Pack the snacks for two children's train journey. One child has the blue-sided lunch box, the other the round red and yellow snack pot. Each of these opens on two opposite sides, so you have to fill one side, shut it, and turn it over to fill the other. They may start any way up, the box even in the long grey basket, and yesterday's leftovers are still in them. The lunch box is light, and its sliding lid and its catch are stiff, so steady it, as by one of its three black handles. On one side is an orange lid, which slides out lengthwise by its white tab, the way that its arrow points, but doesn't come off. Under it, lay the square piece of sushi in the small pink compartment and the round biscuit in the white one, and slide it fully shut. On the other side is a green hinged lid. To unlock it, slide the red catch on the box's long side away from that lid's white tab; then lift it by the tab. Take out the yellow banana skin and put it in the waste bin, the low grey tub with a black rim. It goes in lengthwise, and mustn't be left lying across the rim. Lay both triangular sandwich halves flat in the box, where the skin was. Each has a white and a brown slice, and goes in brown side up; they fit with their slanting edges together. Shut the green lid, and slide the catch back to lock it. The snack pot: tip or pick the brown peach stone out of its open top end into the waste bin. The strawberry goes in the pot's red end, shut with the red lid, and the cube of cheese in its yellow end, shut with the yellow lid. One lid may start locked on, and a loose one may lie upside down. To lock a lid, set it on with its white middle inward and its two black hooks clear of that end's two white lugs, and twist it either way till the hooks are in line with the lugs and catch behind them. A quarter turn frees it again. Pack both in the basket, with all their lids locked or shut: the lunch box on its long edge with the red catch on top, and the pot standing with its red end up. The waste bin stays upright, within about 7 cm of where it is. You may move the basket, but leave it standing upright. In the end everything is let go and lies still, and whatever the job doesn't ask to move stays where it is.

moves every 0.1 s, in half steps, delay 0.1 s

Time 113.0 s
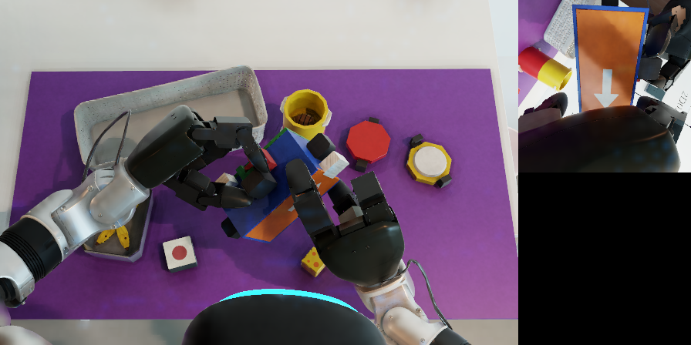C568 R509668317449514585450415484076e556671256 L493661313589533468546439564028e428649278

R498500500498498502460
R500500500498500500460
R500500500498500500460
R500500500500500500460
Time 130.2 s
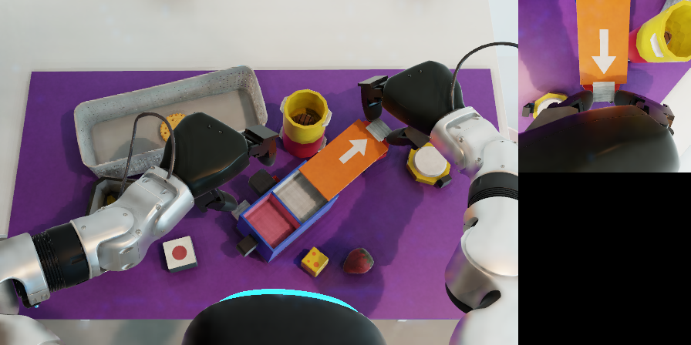C568 R535696346467594499436478573025e548649287 L491685323539592503564471572053e430648281

L500502500500500500505
L500500498502500500505e500502498
L502498496504504498505e498506494
L505492490510508495505e495512486
L509484485516514493505e492520478
L509478483522516492505e490524471
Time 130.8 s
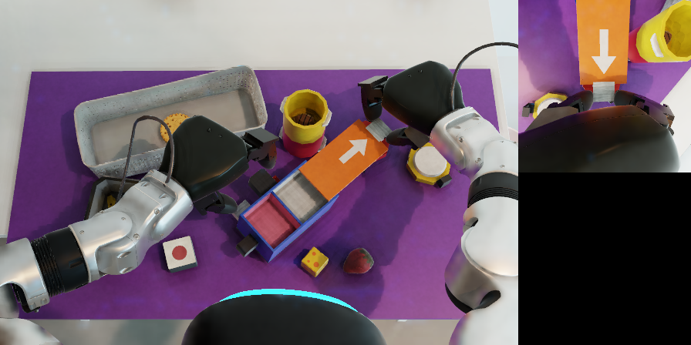C568 R535696346466594499436478573025e548649287 L491685322541591504564468570053e430649279

L507474479528518494505e489526463
L500472478534520498505e487528457
L492474474538520503505e486528449
L482478475541518511505e486524443
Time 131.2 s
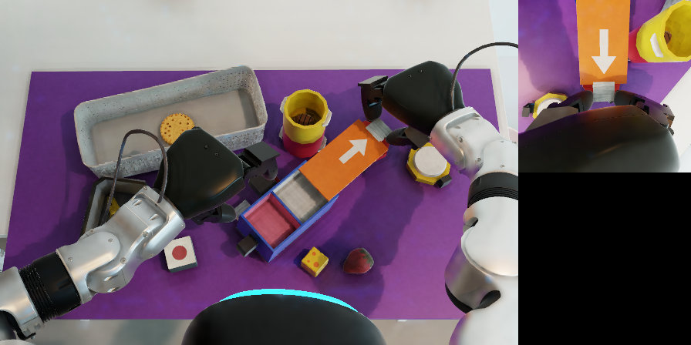C568 R535696346466594499436478573024e548649287 L491683318544589513569458558053e428654272

L470486474541516519505e488520439
L458496473540514527505e487516435
L448506472539512537505e489510431
L440514470533512546505e491504430
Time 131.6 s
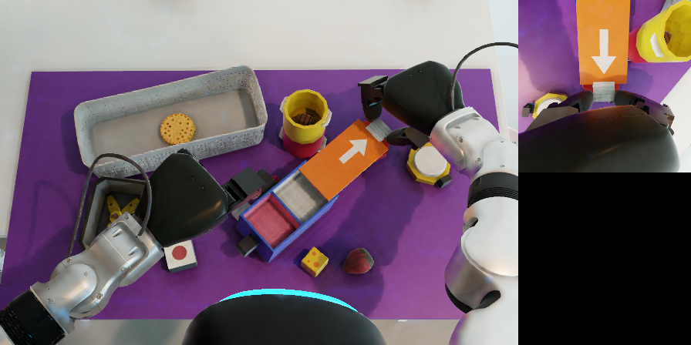C568 R535696346466594499436478573024e548649287 L484683313534589529579456543053e425657261

L432520469530510552505e491498432
L424526467522506557505e493494434
L420528468516504557505e496490438
L422526469512504555505e496486446
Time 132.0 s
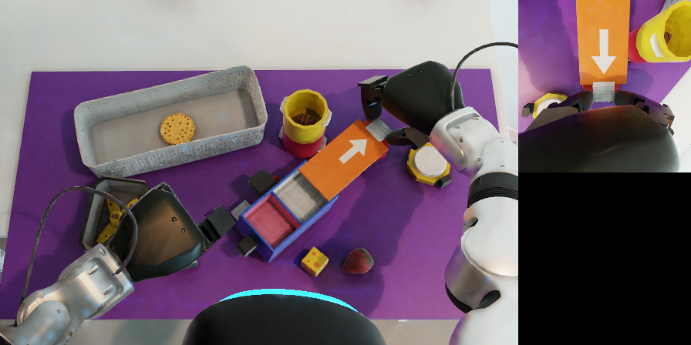C568 R535696346466594499436478573024e548649287 L469689306503591542592480535053e424657247

L426524469508504552505e497484454
L436520470503502546505e499486462
L450514475501502536505e500488472
L469510482500502522505e501492482
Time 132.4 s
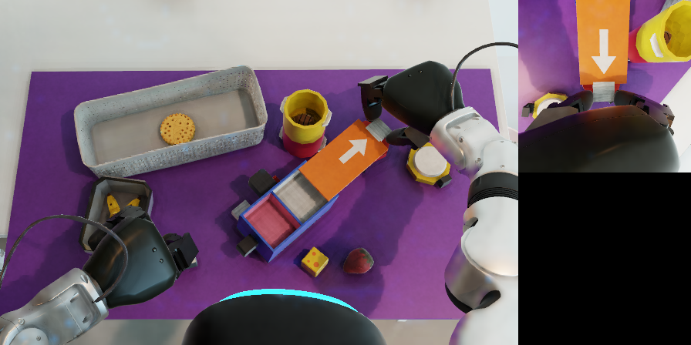C568 R535696346466594499436478573024e548649287 L457692302478586546594506534053e424655240

L487506487497502510505e499496490
L499504490496500502505
L505504490496500498505
L505504492496500498505
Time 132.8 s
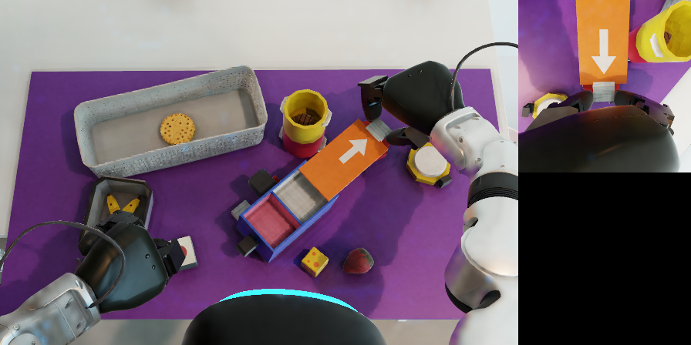C568 R535696346466594499436478573024e548649287 L455693302473585546593511534053e424654239

L505504492496502498505
L505504490496502498505
L505504492498502498505
L506502494498502498505
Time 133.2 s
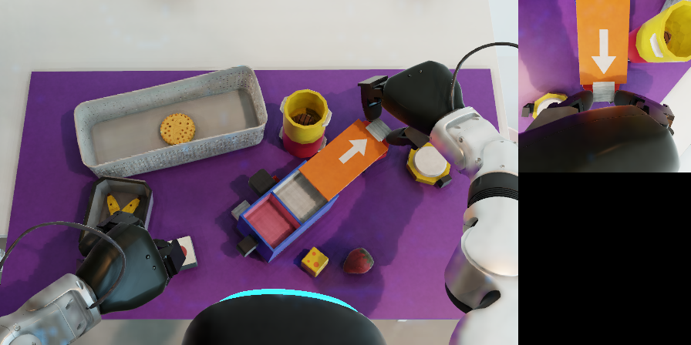C568 R535696346466594499436478573024e548649287 L455693301473585545593511534053e424655239

L504502496498500498505
L502502498498500500505
L502502498500500500505
L500500500500500500505
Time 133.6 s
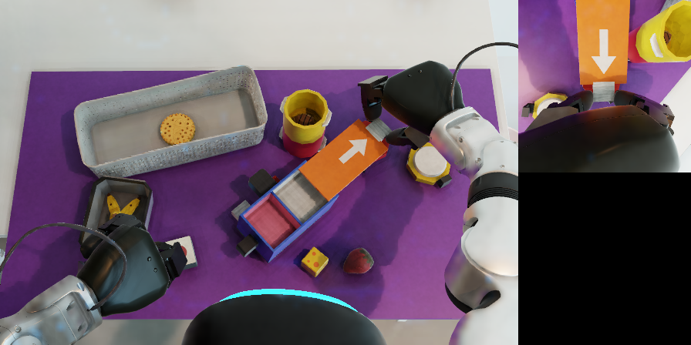C568 R535696346466594499436478573024e548649287 L455693300474586545594511533053e424654239

L500500500500500500505
L500500502500500500505
L500500502500500500505
L521508509500500500505
L543516515500500500505
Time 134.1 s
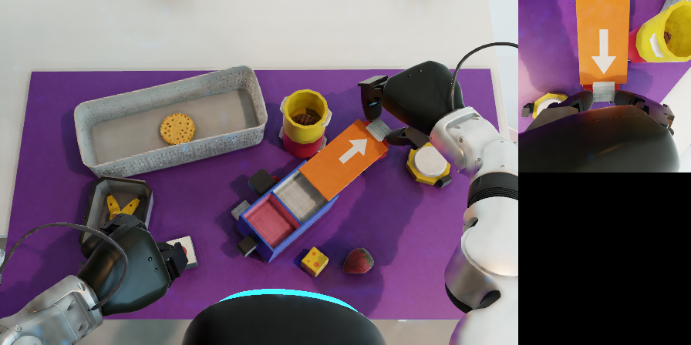C568 R535696346466594499436478573024e548649287 L456693301475586545594510533053e425656240

L557524518500502500505
L559530514496502502505
L549536511496502502505
L539542507496502502505
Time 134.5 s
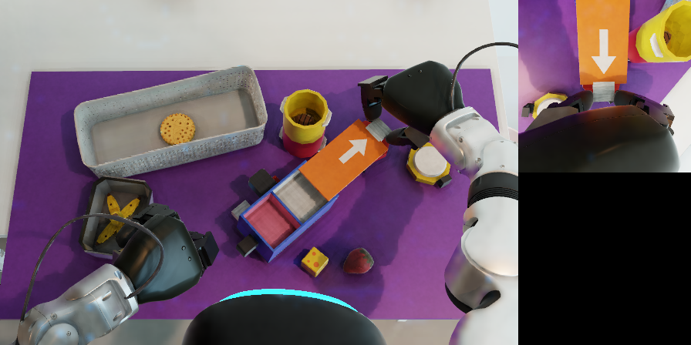C568 R535696346466594499436478573024e548649287 L466696305476585546594508533053e428663244

L518550501496500504505
L508552501498500504505
L502540500500500502505e499500508
L502528500502502500505e493494513
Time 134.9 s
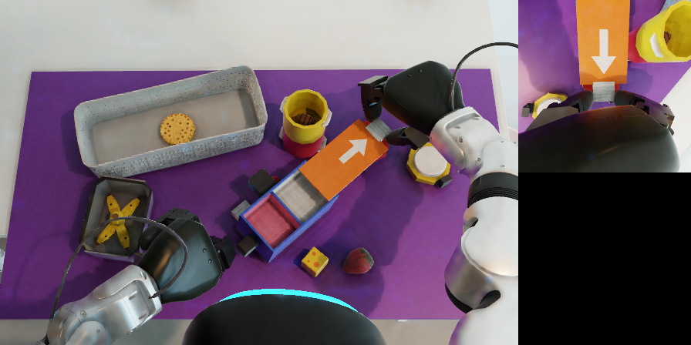C568 R535696346466594499436478573024e548649287 L469705305474586544594511533053e432667246

L504514500502502500505
L506506500500500498505
L504500502500500500460
L502500502500500500460
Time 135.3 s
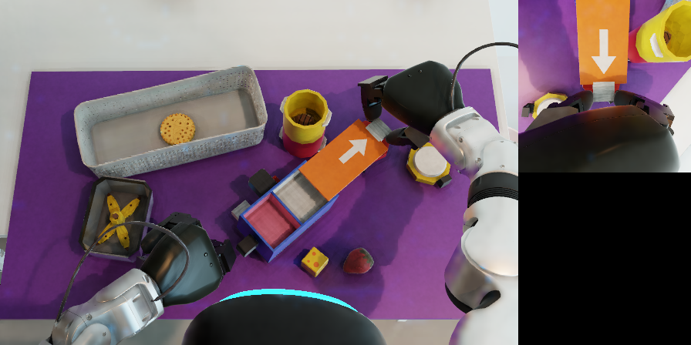C568 R535696346466594499436478573024e548649287 L469706305475586545594511533050e431666247

L502500502500500500460
L504500500500500500468
L502500500500500500468
L502500500500500500468
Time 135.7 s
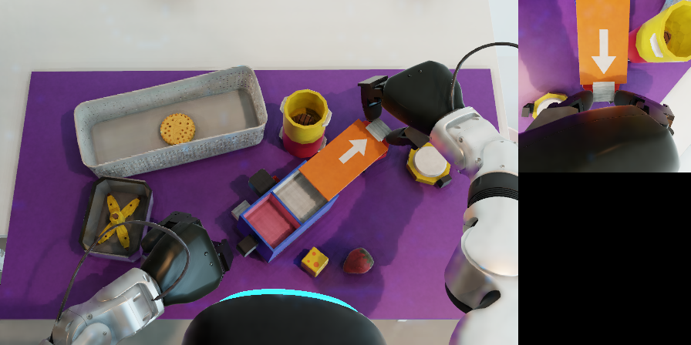C568 R535696346466594499436478573024e548649287 L469706305474586545594511533035e431666247

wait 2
L502474500
L502448498
L518414501500532498490
L532396504500560498490
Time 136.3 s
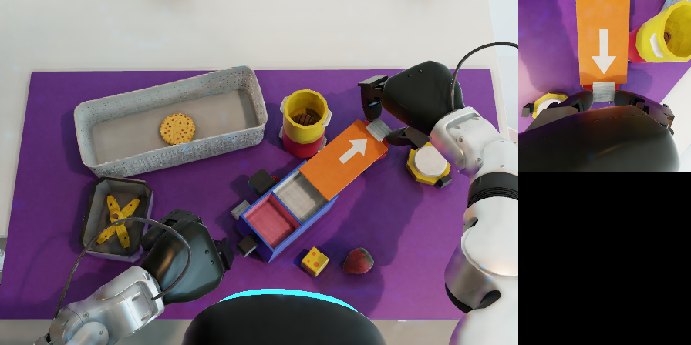C568 R535696346466594499436478573024e548649287 L469701305475586545595512531035e429664249

L550396503498580498490
L562406496496582496490
L578440497494582496490
L588474496490582499490
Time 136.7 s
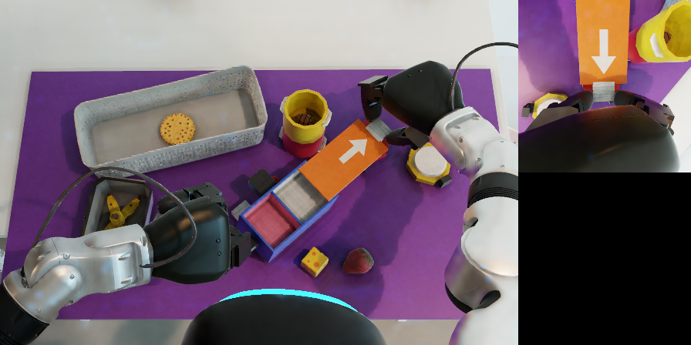C568 R535696346466594499436478573024e548649287 L481681308502583555597511480035e427655266

L596520497488582501490
L592548502490582505490
L550546505494550506490
L510530505497520508490
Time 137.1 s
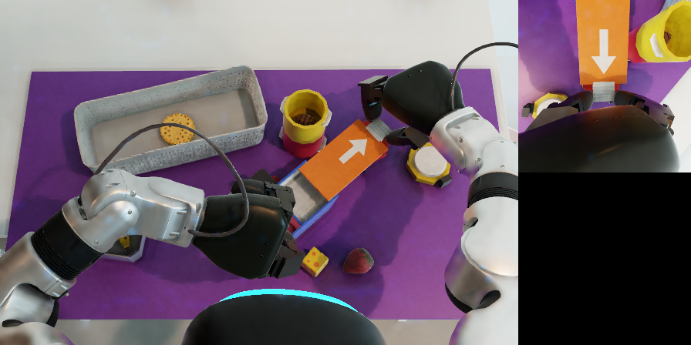C568 R535696346466594499436478573024e548649287 L497683308526585546579508440035e435656281

L490510505
L496498506
L498496506
L499494508
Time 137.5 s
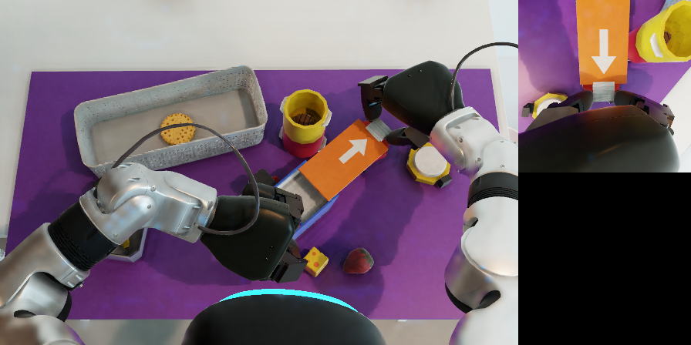C568 R535696346466594499436478573024e548649287 L498687307526586543576510435035e438656283

L498494506
L498494506
L500494504
L500496502
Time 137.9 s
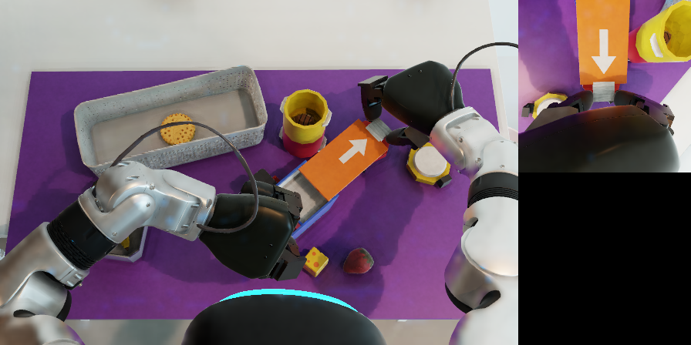C568 R535696346466594499436478573024e548649287 L497686308526586544576510436035e438656283

hold
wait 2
L498502506502504500490
L495504512502508500490
L491506517506512502490
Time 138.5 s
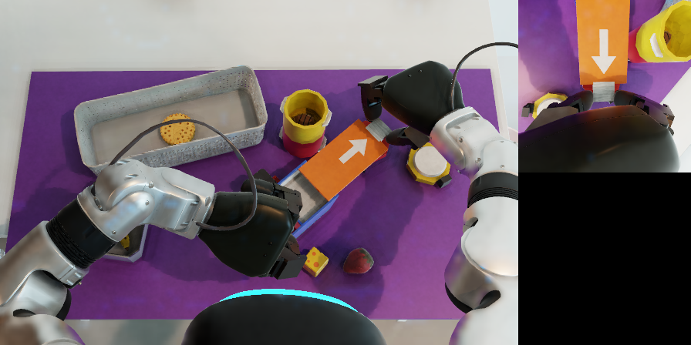C568 R535696346466594499436478573024e548649287 L497685309528586543575509434035e438655284

L489510517504512502490
L493508511504508502490
L496508506e496486506
L498516502e496488504
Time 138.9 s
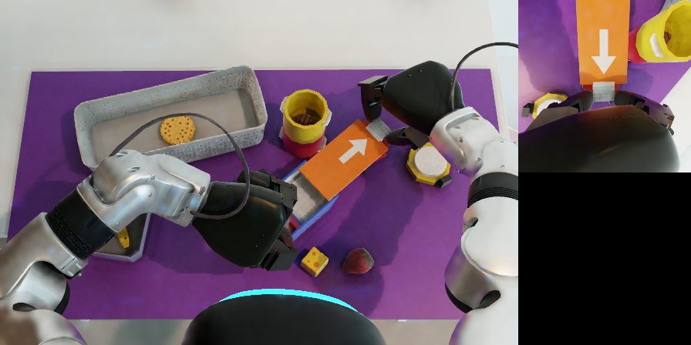C568 R535696346466594499436478573024e548649287 L496686311529585544571511431035e438653285

L500528498
L504528496
L502522500
L498518498e498492504
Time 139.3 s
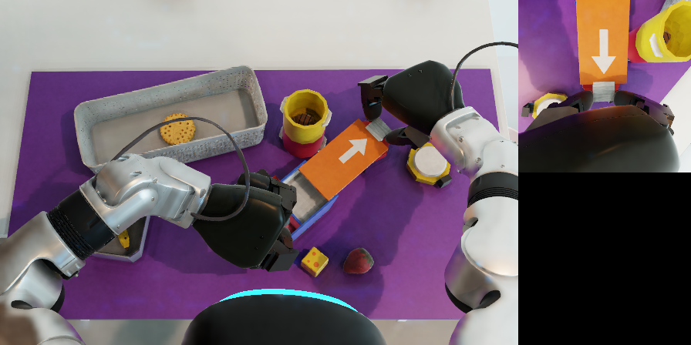C568 R535696346466594499436478573024e548649287 L496689312530584544572511431035e437652285

L498510496e498490504
L500506496498500502522
L502506496498500500522
L500506496498500502518
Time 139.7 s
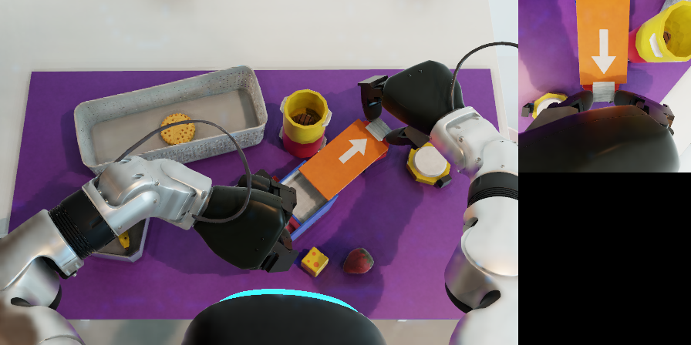C568 R535696346466594499436478573024e548649287 L496690311529585544572511431040e437651285

L500504498498500500512
L500504498500500500509
L502502498500500500507
L502500498500500500506
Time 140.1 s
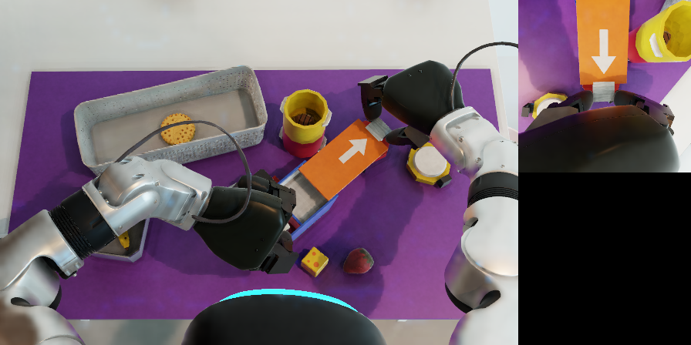C568 R535696346466594499436478573024e548649287 L496690311529585544572511431045e437651285

L500500498500502500506
L500500498500502500506
L500502498500500500505
L500502500500500500505
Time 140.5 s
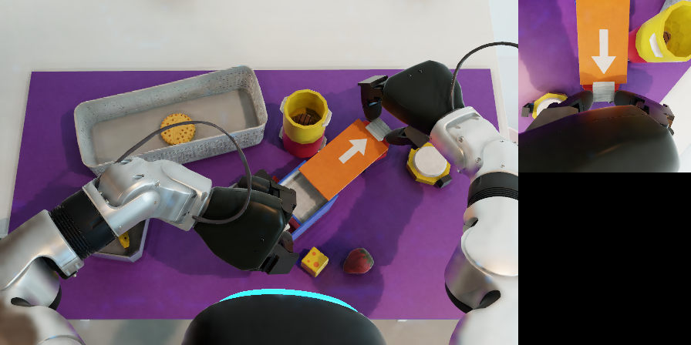C568 R535696346466594499436478573024e548649287 L496690311529585544571511431046e437651285

L500500500500500500505
L500500500500500500505
L495474492500500502505
L491446487500500500505
L486410495496488498506
L485390511494474494506
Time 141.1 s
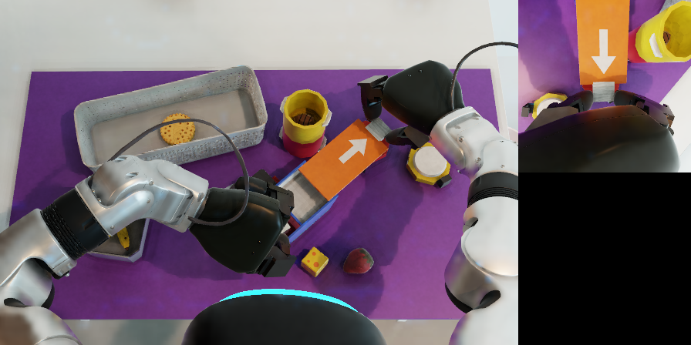C568 R535696346466594499436477573024e548649287 L494684310527585545573512432046e435648285

L474410536487454491507
L464436555483440489507
L453464575479428487508
L446476588479422487507
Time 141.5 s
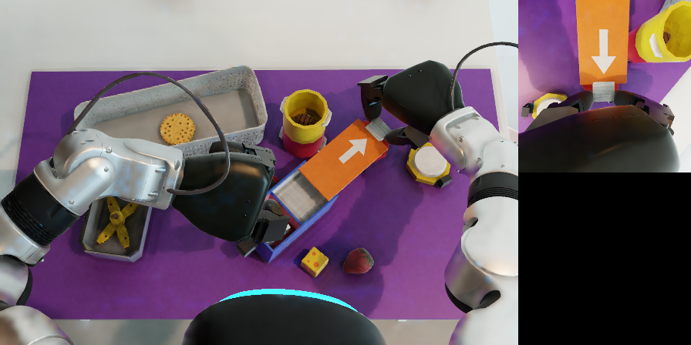C568 R535696346466594499436477573024e548649287 L490673316518588544588506452048e432644285

L442484592479418485508
L438486595481418487508
L438490595481416487509
L438492593481418487508
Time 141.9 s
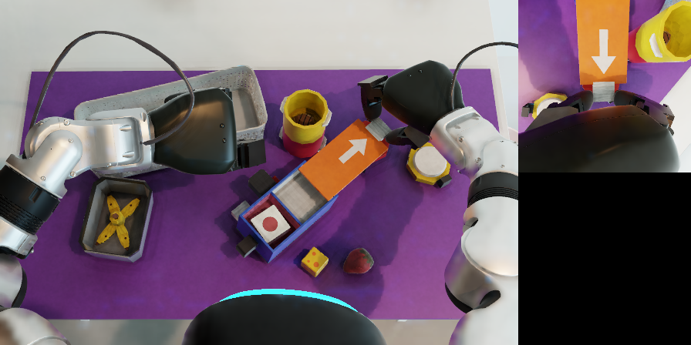C568 R535696346466594499436478573024e548649287 L479673332501593536600498503051e432644284

L448508584483422487508
L449522576485426487507
L460556559487434489507
L465584547487440493507
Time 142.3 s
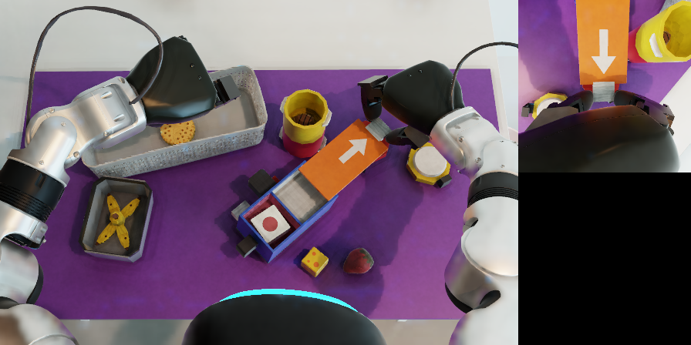C568 R535696346466594499436478573024e548649287 L472679344495597523590494544054e435648286

L474610534490446497507
L476624528492450499507
L479582519496468500506
L481534513500484502505
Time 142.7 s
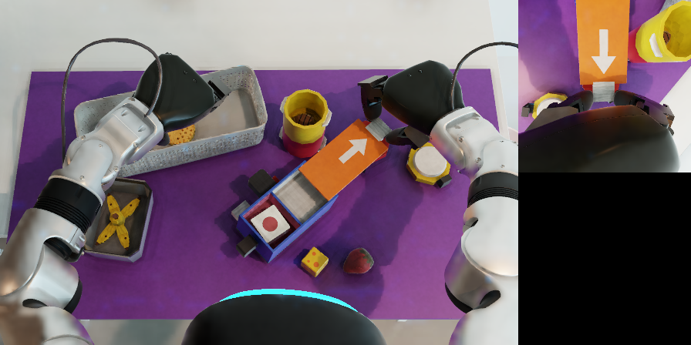C568 R535696346466594499436478573024e548649287 L470696347494599515576495565056e441655286

L485502509502494504505
L494494506504498502505
L496494506502498502505
L496494504502500502505
